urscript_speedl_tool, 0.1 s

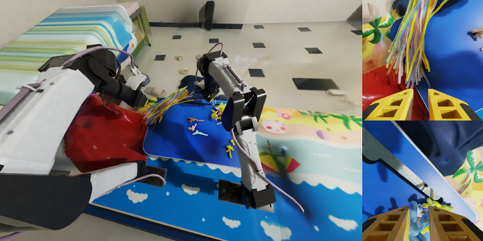R 138 498 393, 20 98 0, 76 -16 64, 17. L -203 352 288, 25 91 34, 82 0 -58, 15. Camera 562, -8 89 45, 100 8 0

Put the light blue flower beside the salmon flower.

speedl(in_tool([-0.085, -0.105, -0.009, 0.01, -0.02, -0.01]), a=5) # right
rq_move(219) # right
speedl(in_tool([0.000, 0.000, 0.000, 0.00, 0.00, 0.00]), a=5) # left
rq_move(215) # left
